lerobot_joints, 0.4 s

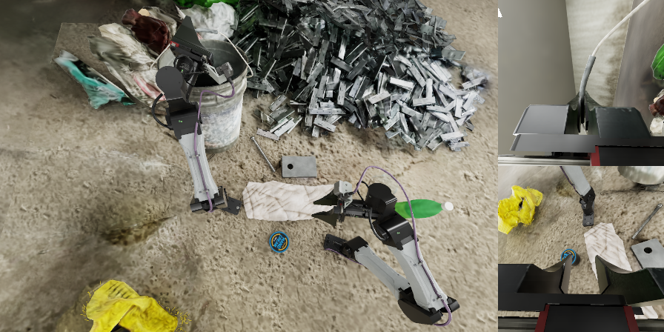R joints 45 54 60 -40 -51 -7, 76 -51 301, -18 92 -35, 94 6 -33, 45. L joints 34 78 103 -5 35 88, 354 470 624, 96 -3 28, 28 16 -95, 4. Camera -59 170 1058, 25 7 -97, 34 -94 2
{"right_j1.pos": 44.6, "right_j2.pos": 54.1, "right_j3.pos": 60.3, "right_j4.pos": -39.9, "right_j5.pos": -51.4, "right_j6.pos": -7.0, "right_grip.pos": 52, "left_j1.pos": 34.4, "left_j2.pos": 77.7, "left_j3.pos": 102.5, "left_j4.pos": -5.0, "left_j5.pos": 35.0, "left_j6.pos": 87.9, "left_grip.pos": 5}

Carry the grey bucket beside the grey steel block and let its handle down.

{"right_j1.pos": 33.9, "right_j2.pos": 61.9, "right_j3.pos": 71.7, "right_j4.pos": -45.5, "right_j5.pos": -65.3, "right_j6.pos": -4.9, "right_grip.pos": 51, "left_j1.pos": 28.4, "left_j2.pos": 79.7, "left_j3.pos": 103.8, "left_j4.pos": 4.9, "left_j5.pos": 35.9, "left_j6.pos": 84.3, "left_grip.pos": 0}
